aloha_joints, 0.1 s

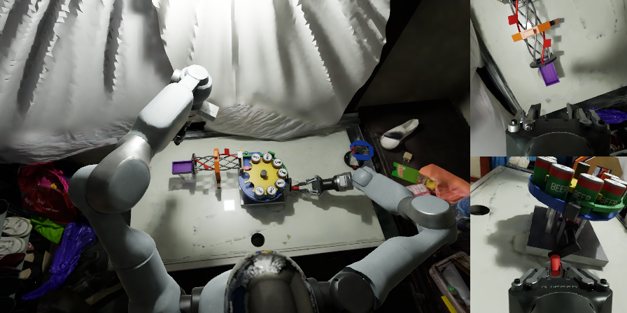R joints -166 -30 80 71 52 46 -43, 449 -257 43, 14 85 -50, 97 -1 26, 17. L joints -74 -79 122 -74 -49 10 81, 543 207 382, 6 28 -96, -94 34 4, 45. Camera 14 46 1230, 46 -3 -89, -8 -100 0
[-1.294, -1.387, 2.133, -1.296, -0.851, 0.175, 1.414, 0.45, -2.891, -0.522, 1.404, 1.232, 0.914, 0.797, -0.743, 0.17]

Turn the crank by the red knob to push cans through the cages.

[-1.294, -1.387, 2.133, -1.296, -0.851, 0.175, 1.414, 0.44, -2.871, -0.501, 1.402, 1.271, 0.905, 0.788, -0.750, 0.00]
